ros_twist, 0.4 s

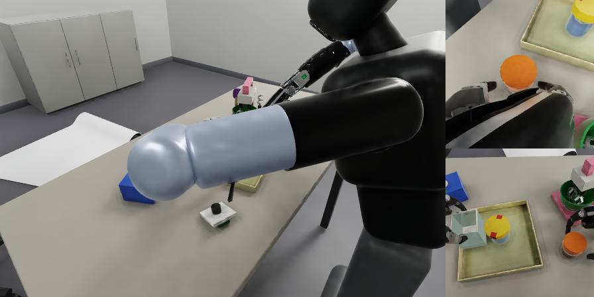R 293 -156 42, -38 61 -70, 85 53 0, 62, tips 0 3 146, -9 82 135, -10 40 76, -28 43 76, -45 48 72. L 324 110 83, 9 -50 -86, 98 17 0, 62, tips -21 -1 143, -11 73 130, 0 49 79, 16 48 69, 34 54 70. Camera -32 591 496, 49 -67 -56, -81 -59 0

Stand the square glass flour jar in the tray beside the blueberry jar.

right_twist: {linear: {x: 0.000, y: 0.000, z: 0.000}, angular: {x: 0.00, y: 0.00, z: 0.00}}
right_gripper: {position: 0.060}
right_thumb: {thumb_x: 0.000, thumb_y: 0.000, thumb_z: 0.000}
right_index: {index_x: 0.000, index_y: 0.000, index_z: 0.000}
right_middle: {middle_x: 0.000, middle_y: 0.000, middle_z: 0.000}
right_ring: {ring_x: 0.000, ring_y: 0.000, ring_z: 0.000}
right_little: {little_x: 0.000, little_y: 0.000, little_z: 0.000}
left_twist: {linear: {x: 0.002, y: 0.000, z: -0.010}, angular: {x: -0.02, y: 0.02, z: -0.02}}
left_gripper: {position: 0.017}
left_thumb: {thumb_x: 0.000, thumb_y: 0.000, thumb_z: 0.000}
left_index: {index_x: 0.000, index_y: 0.000, index_z: 0.000}
left_middle: {middle_x: 0.000, middle_y: 0.000, middle_z: 0.000}
left_ring: {ring_x: 0.000, ring_y: 0.000, ring_z: 0.000}
left_little: {little_x: 0.000, little_y: 0.000, little_z: 0.000}
